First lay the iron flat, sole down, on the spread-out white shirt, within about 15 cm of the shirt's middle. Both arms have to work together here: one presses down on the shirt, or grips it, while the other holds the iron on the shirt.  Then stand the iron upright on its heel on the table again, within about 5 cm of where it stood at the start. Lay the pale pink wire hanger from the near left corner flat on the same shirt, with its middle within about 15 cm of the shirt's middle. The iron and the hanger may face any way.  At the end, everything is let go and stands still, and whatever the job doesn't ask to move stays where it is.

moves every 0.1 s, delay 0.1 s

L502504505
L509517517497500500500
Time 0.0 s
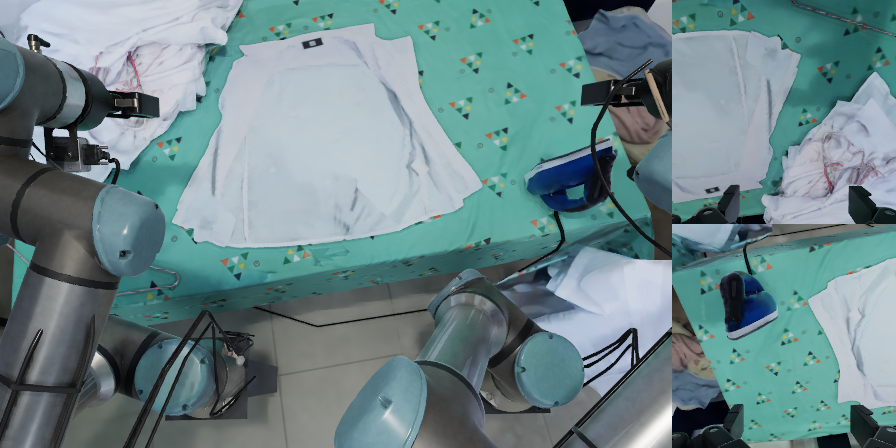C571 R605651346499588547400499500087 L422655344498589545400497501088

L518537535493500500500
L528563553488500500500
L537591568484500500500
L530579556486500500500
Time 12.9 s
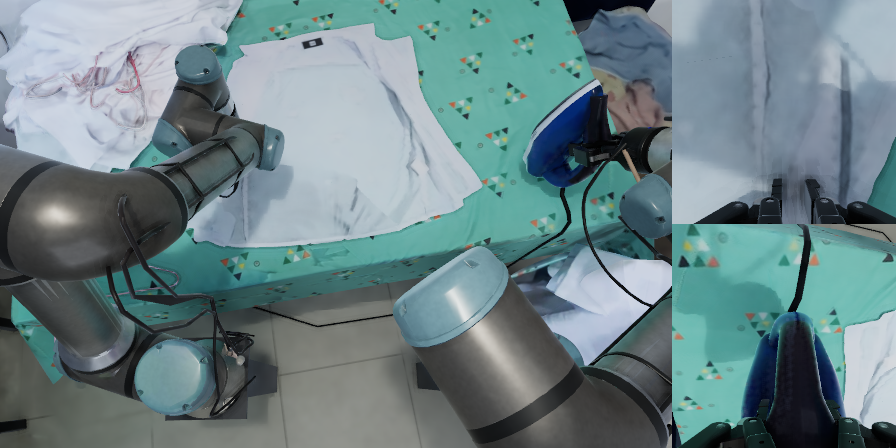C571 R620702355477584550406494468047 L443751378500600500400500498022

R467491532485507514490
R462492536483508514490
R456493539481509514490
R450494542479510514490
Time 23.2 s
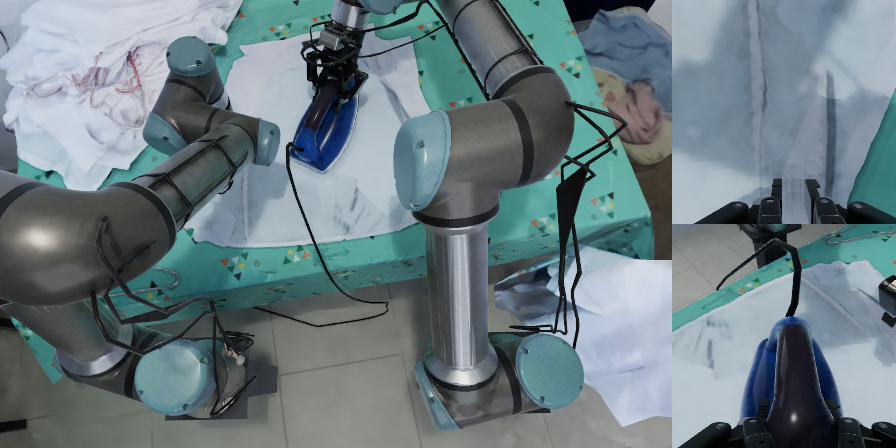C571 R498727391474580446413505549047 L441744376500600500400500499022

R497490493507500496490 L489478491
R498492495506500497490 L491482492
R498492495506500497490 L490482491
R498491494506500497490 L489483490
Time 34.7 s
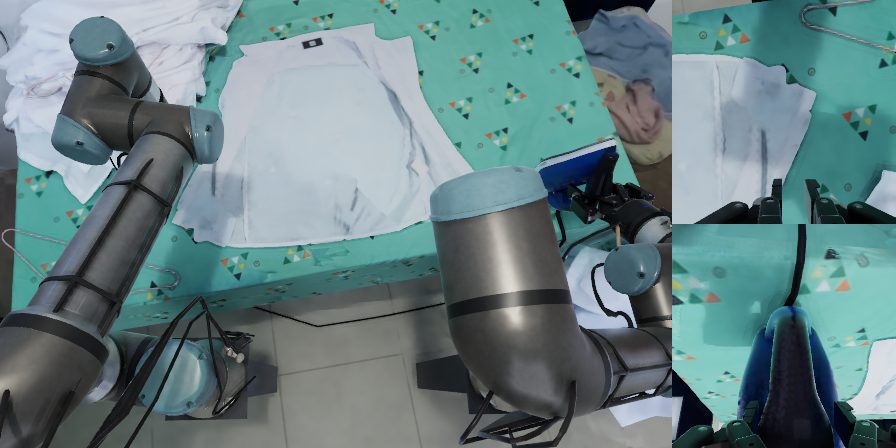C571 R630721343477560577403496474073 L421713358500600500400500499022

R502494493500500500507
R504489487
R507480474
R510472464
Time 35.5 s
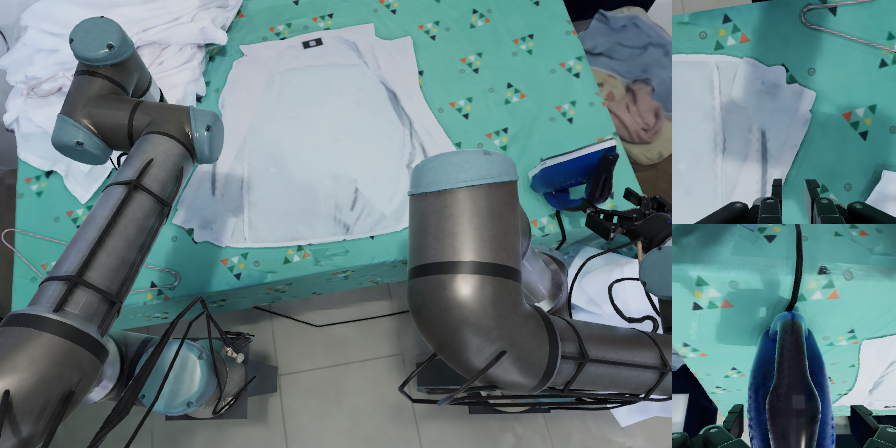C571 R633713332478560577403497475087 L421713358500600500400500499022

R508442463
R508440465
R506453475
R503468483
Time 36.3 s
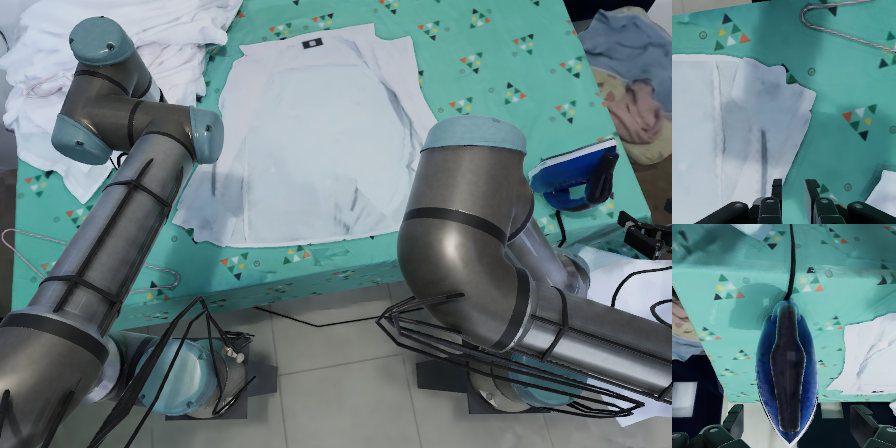C571 R637694320478560577403497474087 L421713358500600500400500499022

R500499499
hold
hold
hold
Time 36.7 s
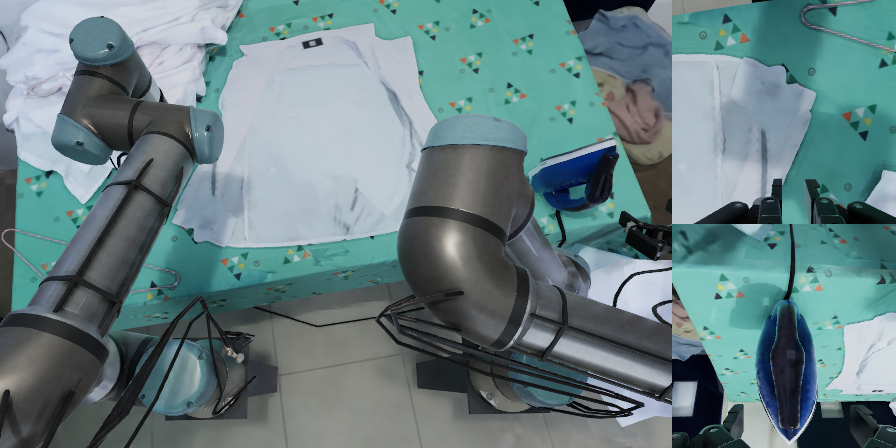C571 R637693319478560577403497474087 L421713358500600500400500499022

hold
L493505498500496500500
L473517492500485500500
L444534481500468500500
L413553464500450500500
L390568444500434500500
L408556450500444500500
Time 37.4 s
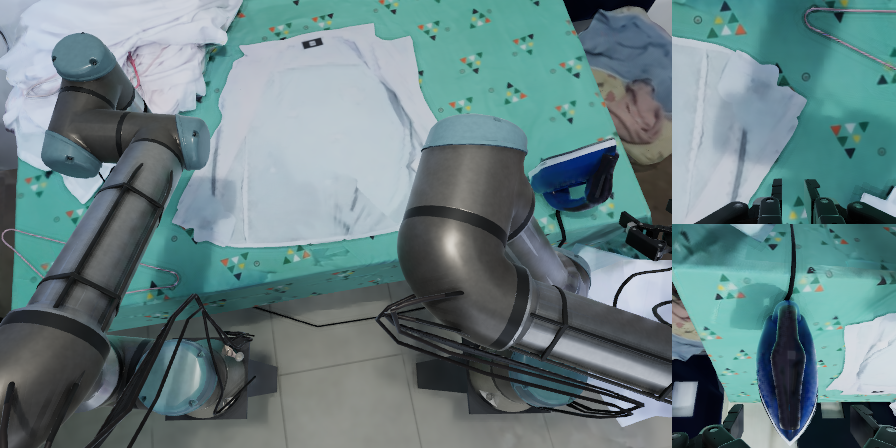C571 R637693319478560577403497474087 L410719354500600500403500476022

L404561433500437500500
L407562418500434500500
L428549431500447500500
L432549422500445500500
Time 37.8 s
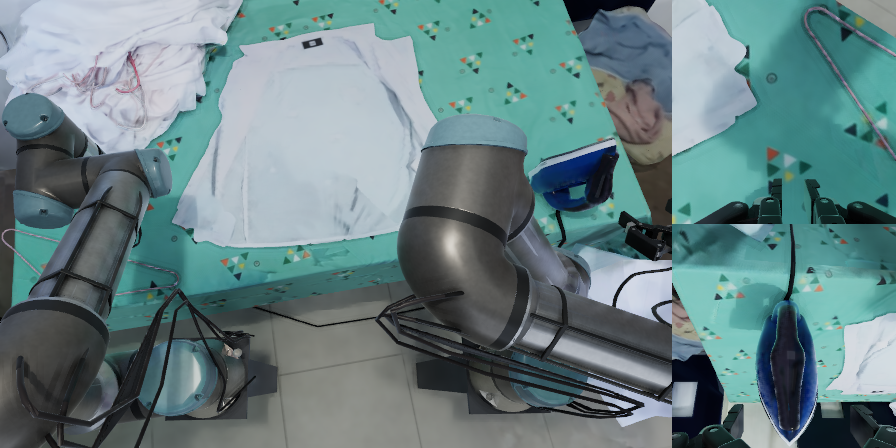C571 R637693319478560577403497474087 L387734339500600500428500431022

L444544424500450499500
L456536434500458499500
L470526452500470499500
L483516470500481500500
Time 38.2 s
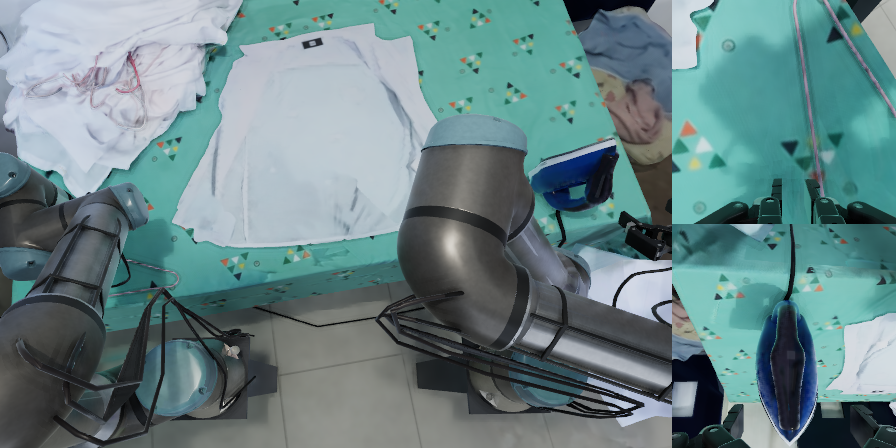C571 R637693319478560577403497474087 L373745321500600500462500407022

L491509483499490500500
L496504492499495500500
L498502496
L499501497
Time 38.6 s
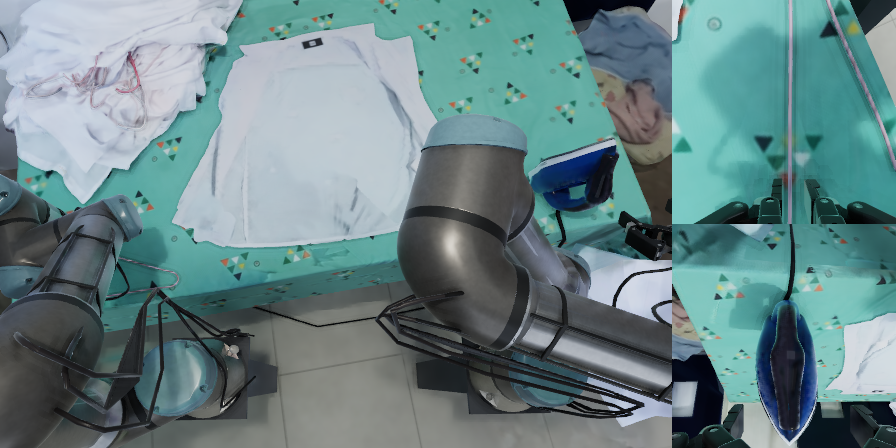C571 R637693319478560577403497474087 L370747315500600500474500404022

L500501498
hold
hold
hold
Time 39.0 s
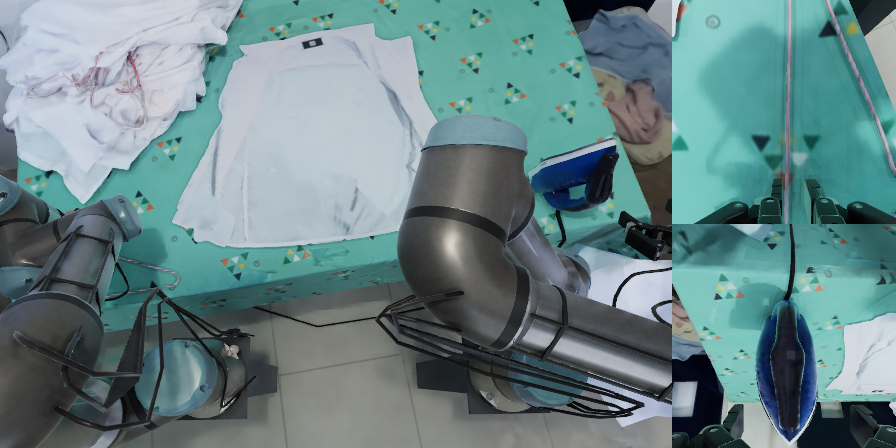C571 R637693319478560577403497474087 L370748315500600500475500403022

hold
L500501501
L500502501
L501503502
L501503502
L501503502
L501503502
L500503502
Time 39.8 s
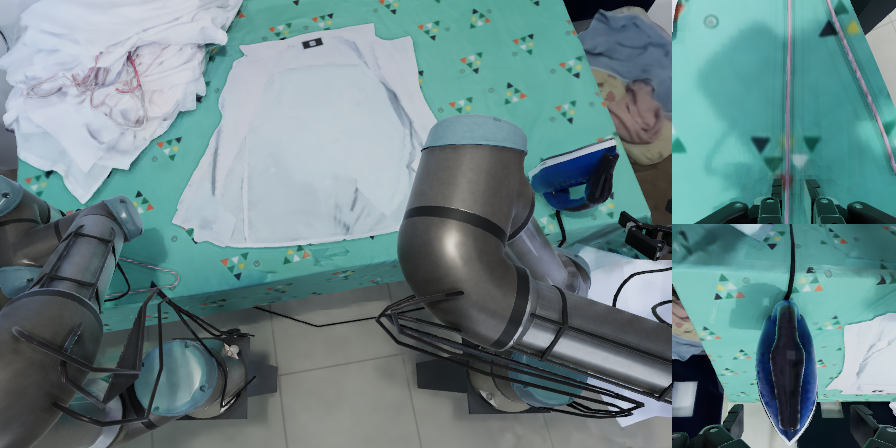C571 R637693319478560577403497474087 L370749315500600499474499403022

L500503502501501500500
L500503503
L500504503
L501504503
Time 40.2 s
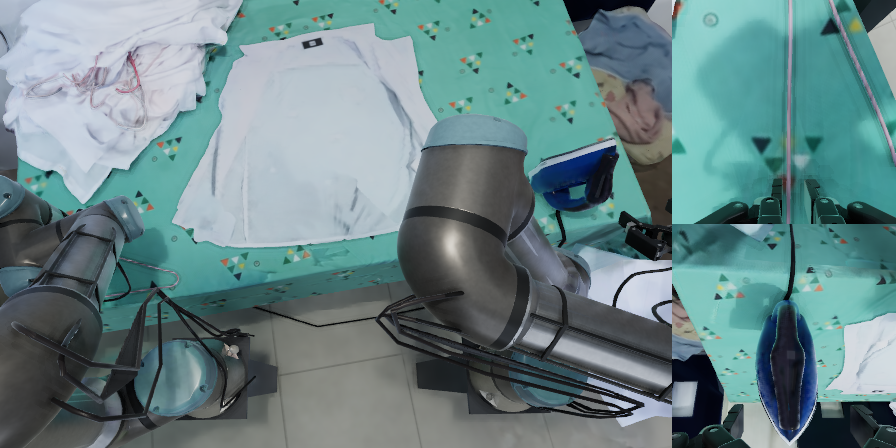C571 R637693319478560577403497474087 L370749315500600500474500403022

L501504502
L501503502
L501503502
L501503502
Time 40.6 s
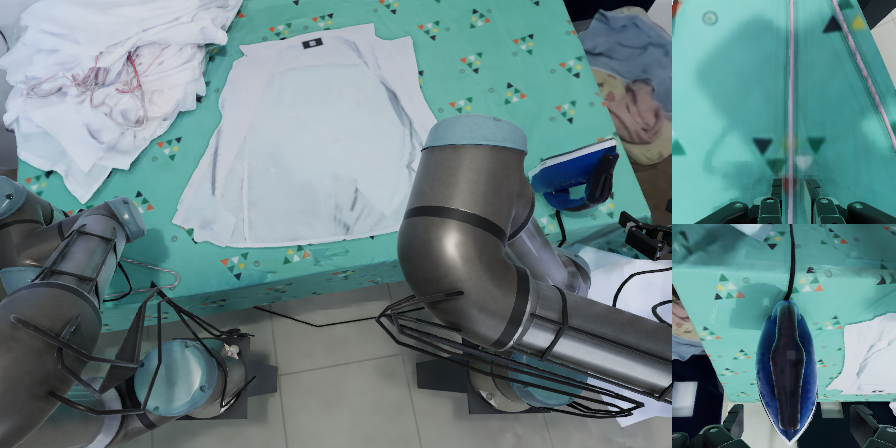C571 R637693319478560577403497474087 L370750316500600500473500404022

L500503502
L500503501
L500503501
L500503501
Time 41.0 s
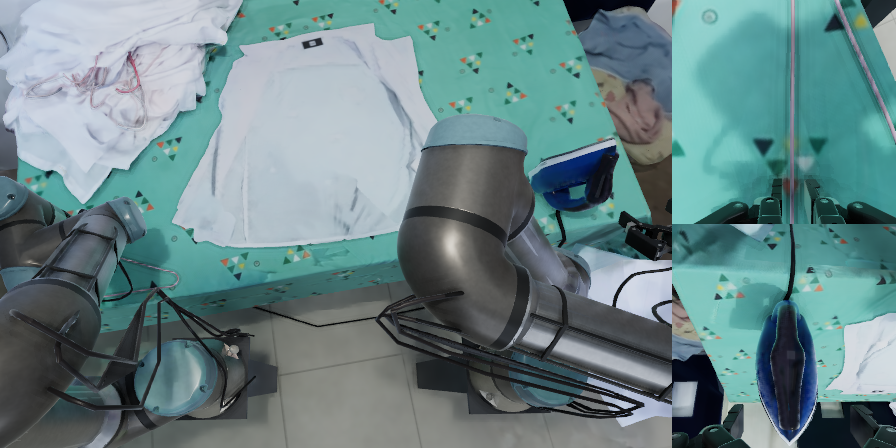C571 R637693319478560577403497474087 L370751316500600500473500404022

L500503501
L500502501
L500502501
hold
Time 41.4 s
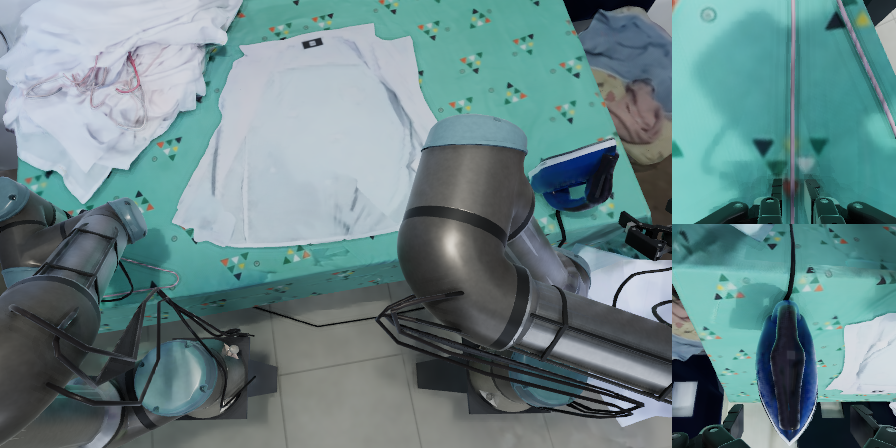C571 R637693319478560577403497474087 L370752316500600500473500404022

L500501501
L500501501
L500501500
L500501500
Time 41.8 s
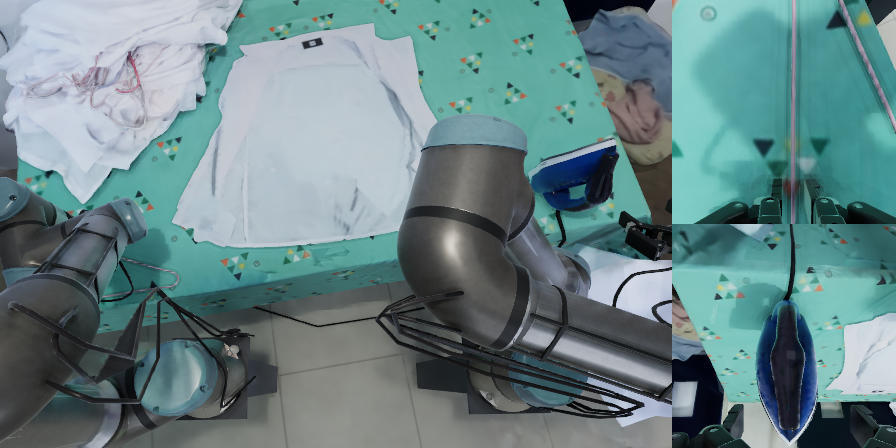C571 R637693319478560577403497474087 L370752316500600500473500404022

L500501500
L500501500
L500502500
hold
hold
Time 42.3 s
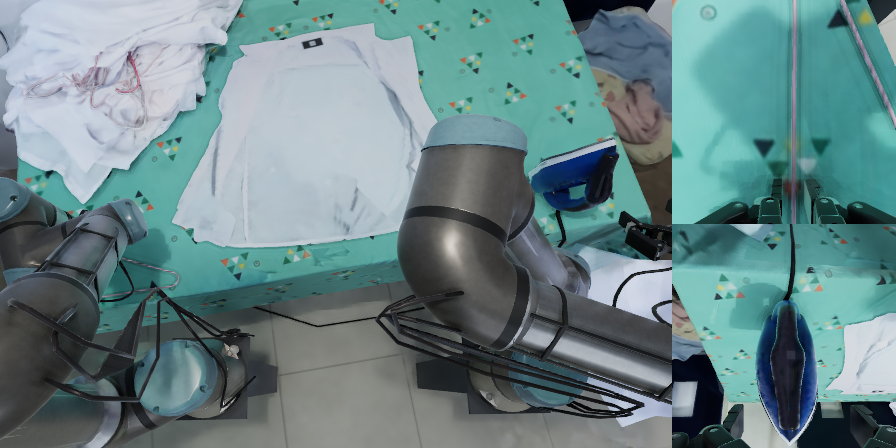C571 R637693319478560577403497474087 L370753316500600500473500404022

hold
L500501500
L500501500
L500502500
L500500500
hold
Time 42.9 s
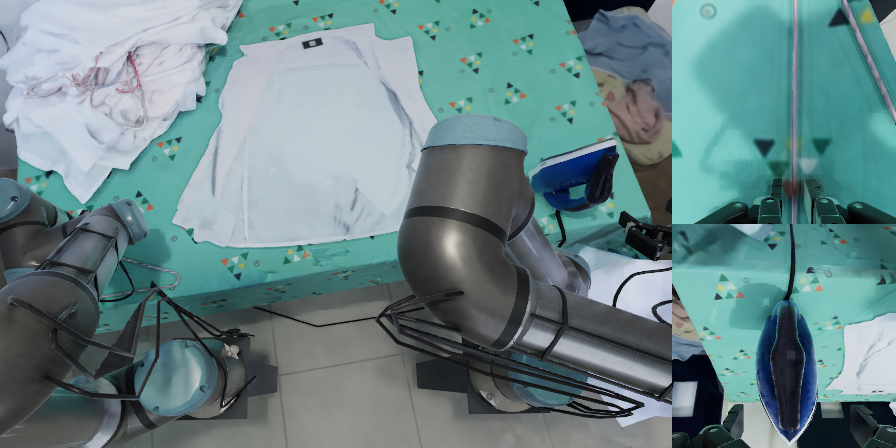C571 R637693319478560577403497474087 L370753316500600500473500404022

L500499500
hold
hold
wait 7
L500499500500500500478
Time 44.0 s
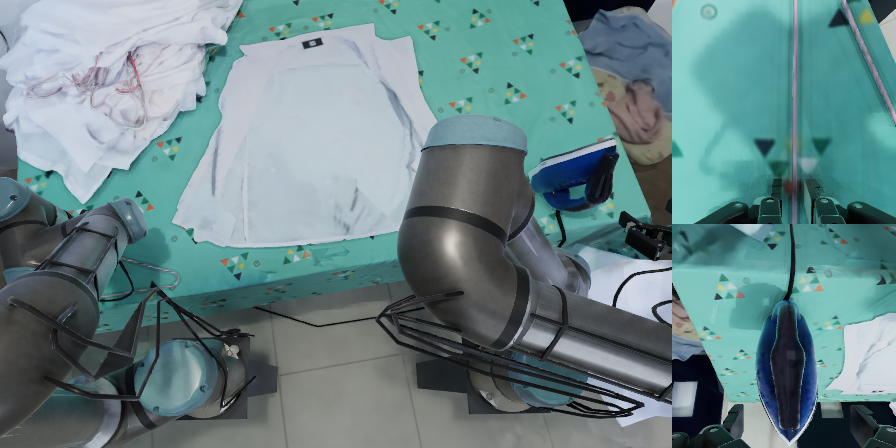C571 R637693319478560577403497474087 L370753316500600500473500404022

L500499500500500500478
L500499500500500500478
hold
L500500500500500500491
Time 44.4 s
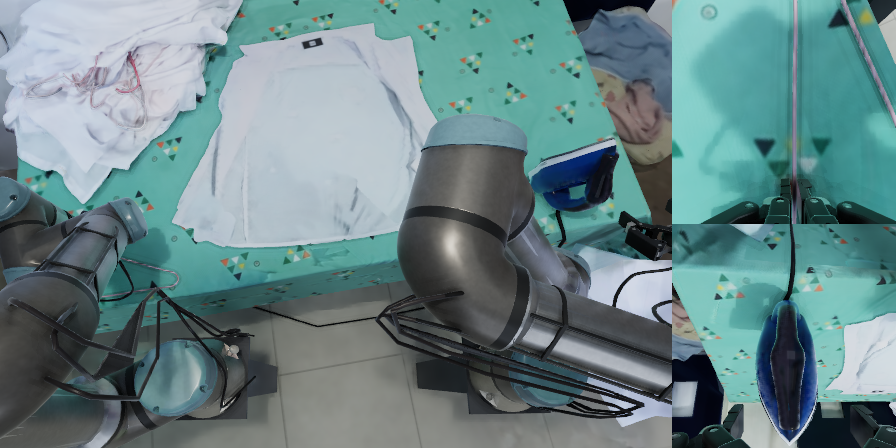C571 R637693319478560577403497474087 L370753316500600500473500404007

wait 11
L500489500
L501477500
L513461506500494500496
L526448513500488500496
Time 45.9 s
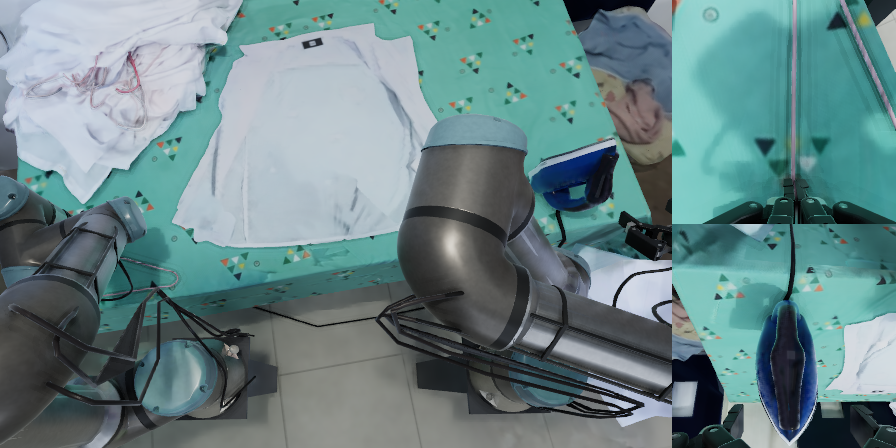C571 R637693319478560577403497474087 L370751316500600500474500404004

L541443521500480500496
L553441527500475500496
L560441531500471500496
L565442533500469500496
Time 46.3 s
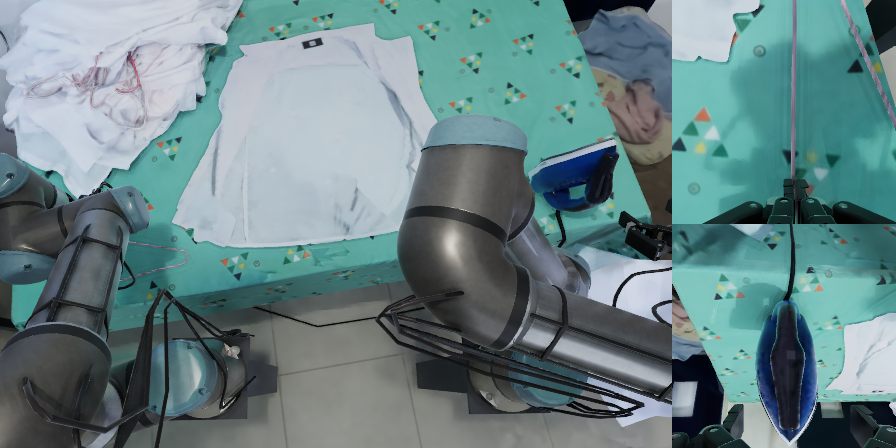C571 R637693319478560577403497474087 L378738321500600500487500401004

L550456525500476500496
L551457525500475500496
L553456526500474500496
L542465520500480500496
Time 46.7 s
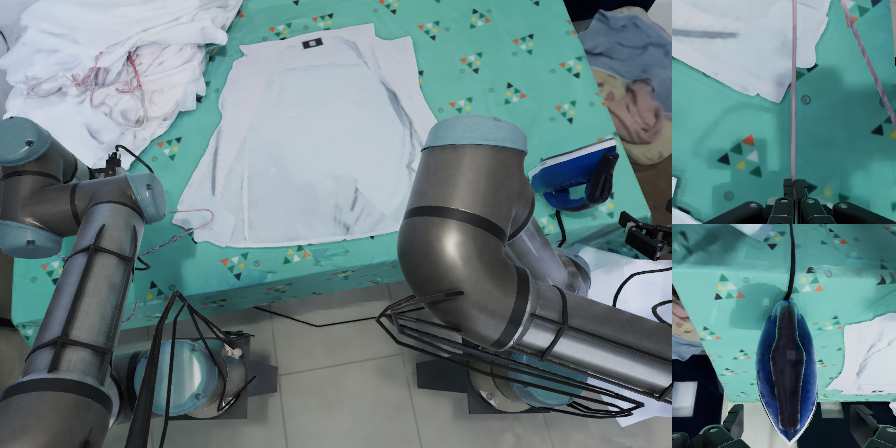C571 R637693319478560577403497474087 L392726329500600500510500400004

L530475514500485500496
L517485508500492500496
L509492504500496500496
L504496502
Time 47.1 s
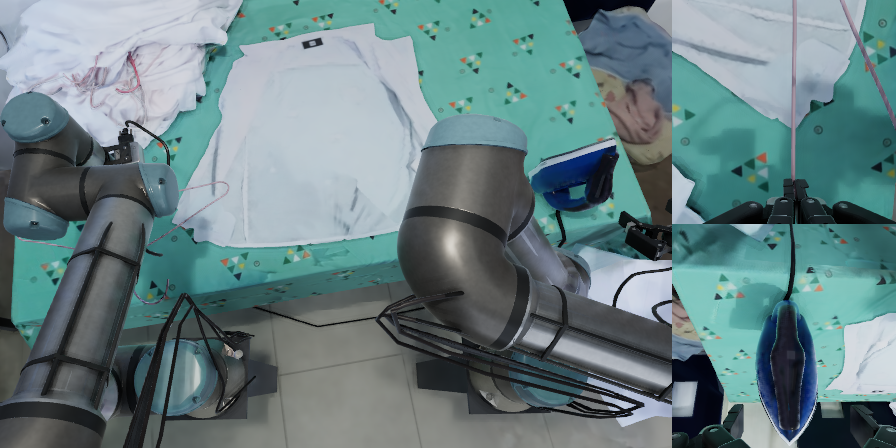C571 R637693319478560577403497474087 L400720333500600500524500403004

L502497500
hold
hold
hold
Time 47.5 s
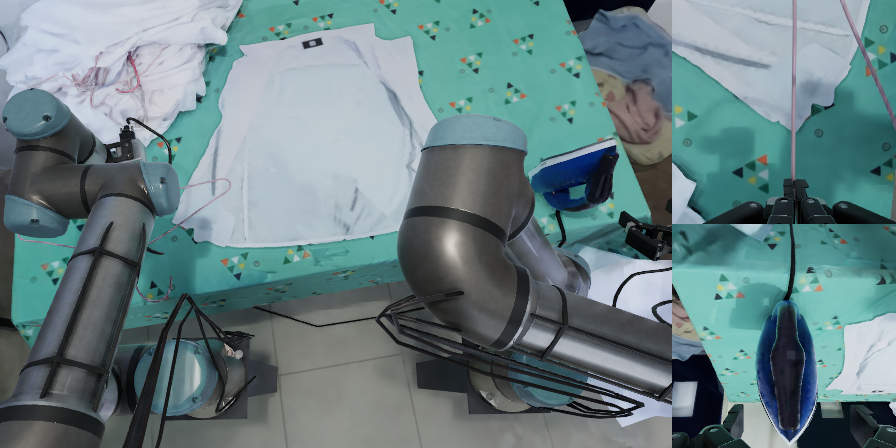C571 R637693319478560577403497474087 L401719333500600500525500403004

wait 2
L502501507
L513500525
L530499553
L553501584
L581506612
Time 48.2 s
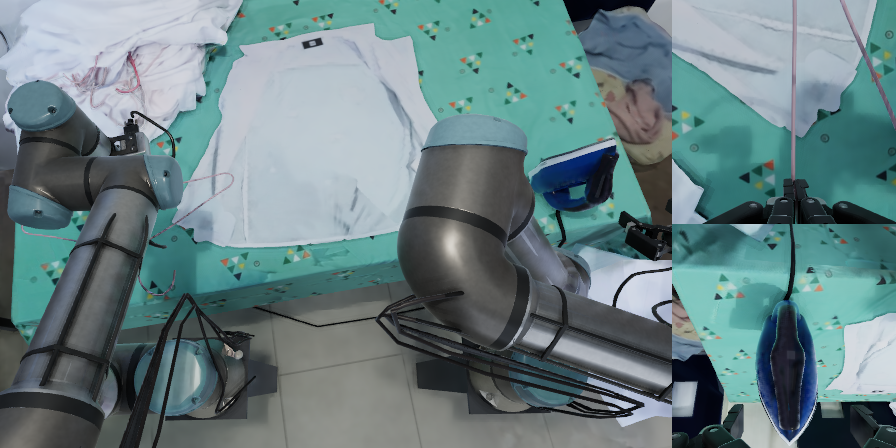C571 R637693319478560577403497474087 L403718339500600500525500403004

L571507594
L595516606
L574515577
L601525589
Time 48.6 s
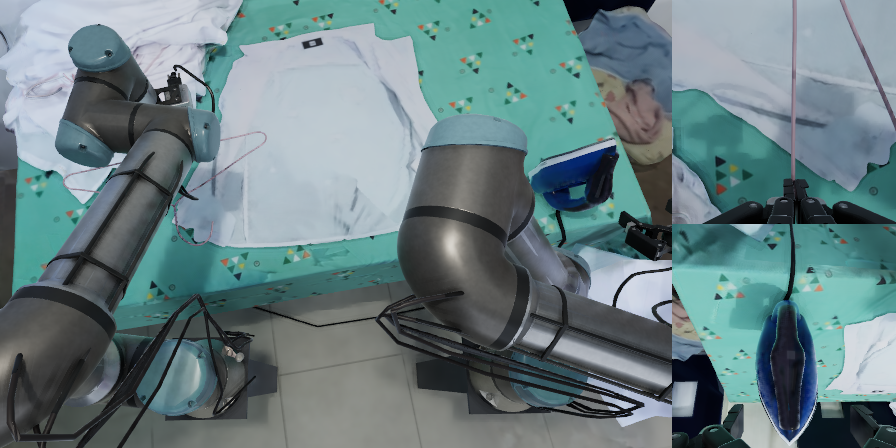C571 R637693319478560577403497474087 L420720363500600500525500403004

L580522567
L609534577
L586528557
L613540563
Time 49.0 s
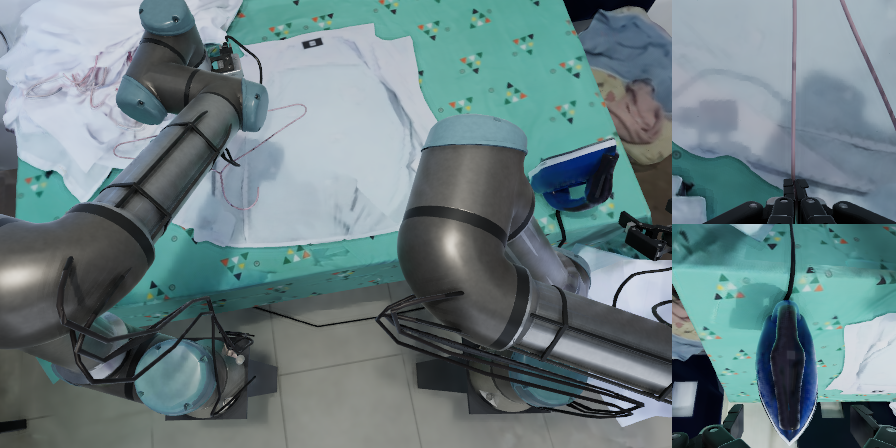C571 R637693319478560577403497474087 L441725383500600500525500403004

L588533546
L610544548
L619551543
L597543532
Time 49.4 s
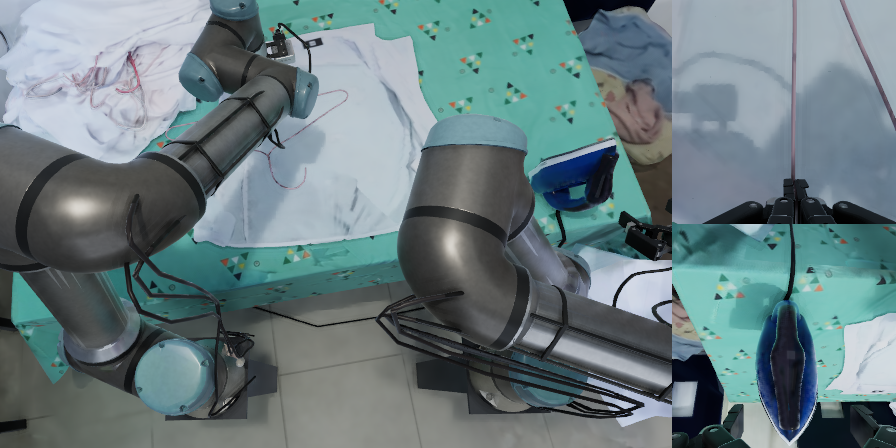C571 R637693319478560577403497474087 L464733396500600500525500403004

L594543526
L573535517
L552526511
L533517506
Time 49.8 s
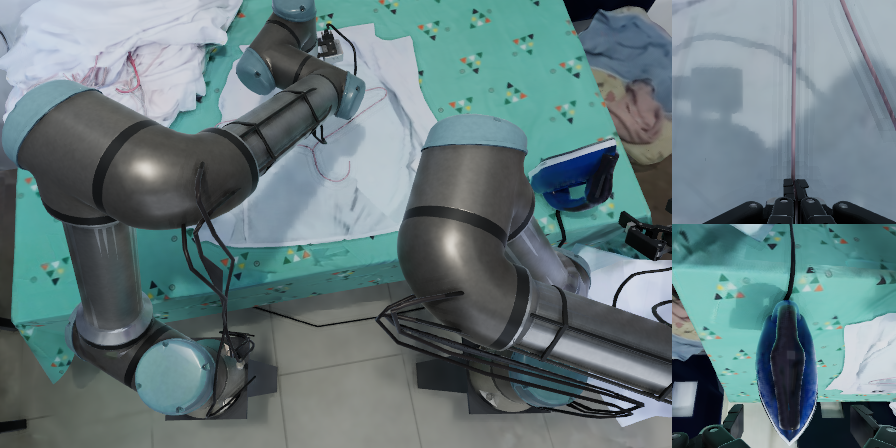C571 R637693319478560577403497474087 L487743404500600500525500403004

L518510503
L509506501
L505504500
L502503500
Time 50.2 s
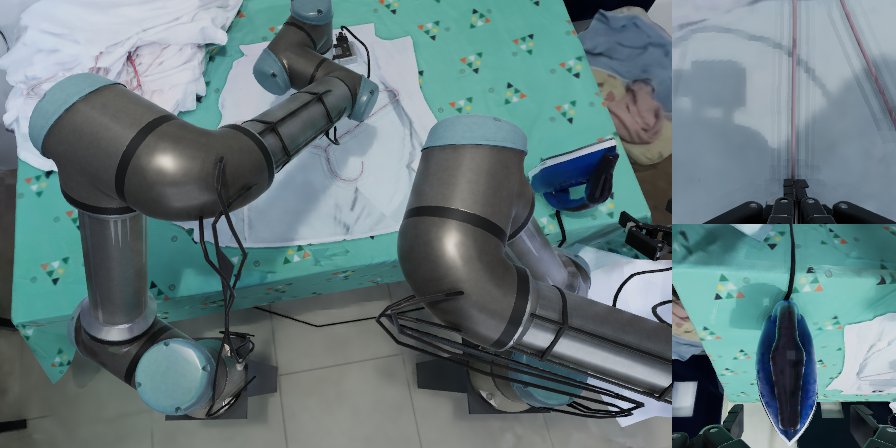C571 R637693319478560577403497474087 L493746405500600500525500403004

L501502500
hold
hold
L500501500
